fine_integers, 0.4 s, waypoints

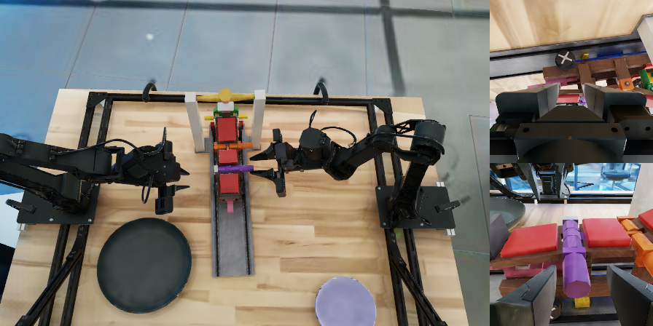R 96 -41 103, -3 97 -25, 100 2 -1, 37. L 45 146 112, 16 -71 -69, 99 8 15, 31. Camera -307 -1 1037, 40 -1 -92, 1 -100 2
9594,-4129,10279,-13791,-14041,-10539,3699,4530,14622,11197,16873,17082,-5538,3090

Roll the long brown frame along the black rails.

8966,-8099,11211,-13733,-14110,-10491,3836,4553,14627,11168,16939,17174,-5445,3098
